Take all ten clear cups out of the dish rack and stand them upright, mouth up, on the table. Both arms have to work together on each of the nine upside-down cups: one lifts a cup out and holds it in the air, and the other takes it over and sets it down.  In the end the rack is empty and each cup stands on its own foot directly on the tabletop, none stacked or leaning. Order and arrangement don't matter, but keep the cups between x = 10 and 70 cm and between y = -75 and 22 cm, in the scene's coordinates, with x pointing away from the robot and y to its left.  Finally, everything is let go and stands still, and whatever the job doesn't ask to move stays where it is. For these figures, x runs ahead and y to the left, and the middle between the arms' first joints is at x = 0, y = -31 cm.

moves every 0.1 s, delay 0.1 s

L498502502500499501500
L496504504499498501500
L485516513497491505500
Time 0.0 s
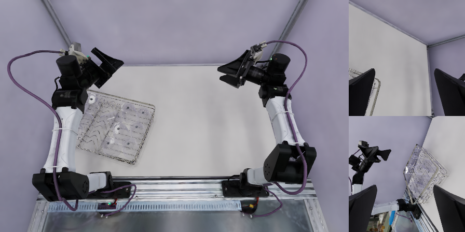C559 R542648388416507553527591532090 L441646393531527591567426499091

L474527522495485510500
L456545530491475517500
L441556535489469523500
L430562530486464529500
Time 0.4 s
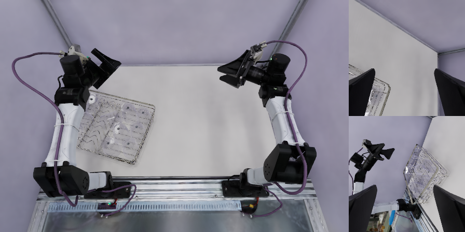C559 R542648388416507553527591532090 L431657400511537592573434518091

L425560524485463533500
L424553513485463536500
L424547503484464538500
L430539495484467537500
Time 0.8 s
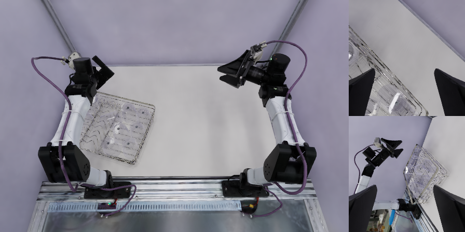C559 R542648388416507553527591532090 L414676405474551582577460549091

L436533490483470535500
L450530491485477528500
L462530493486482521500
L474529496488488514500
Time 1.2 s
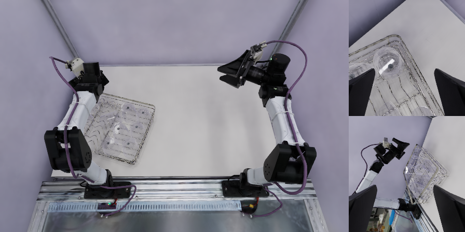C559 R542648388416507553527591532090 L396691403439552559568496573091

L481526499490492509500
L487518500494495506500
L490509500497496505500
L493502500499497504500
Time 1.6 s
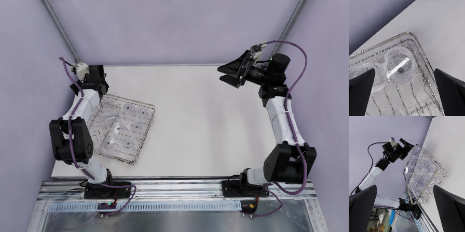C559 R542648388416507553527591532090 L394698403434554552565506576091

L494499500500498504500
L495499500500498503500
L495499500499498503500
L495499499499498503500
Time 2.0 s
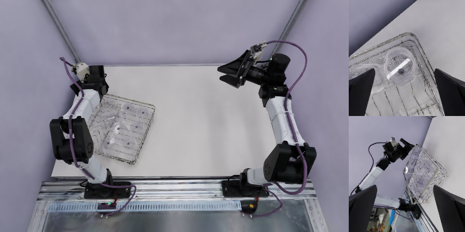C559 R542648388416507553527591532090 L393698403433553552564506576091

L495500499499498503500
L496499500500498502500
L497498500
L498498501
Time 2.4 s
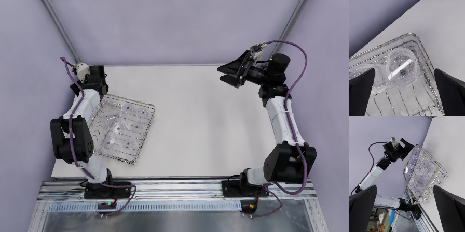C559 R542648388416507553527591532090 L393699402432553550563508577091

L499498501
hold
hold
hold
